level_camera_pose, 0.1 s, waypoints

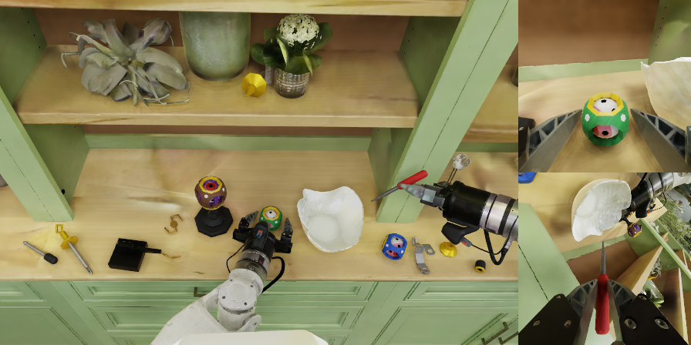R 335 666 541, -74 29 60, -64 -56 -52, 16. L 51 883 588, 26 26 93, 96 0 -28, 75. Camera 909, 2 76 65, 100 -2 0
R584667385426529560436444448016 L513721397526526593596500472075

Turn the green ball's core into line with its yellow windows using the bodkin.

R584667385426529561435444448000 L513721399526526593596500473074
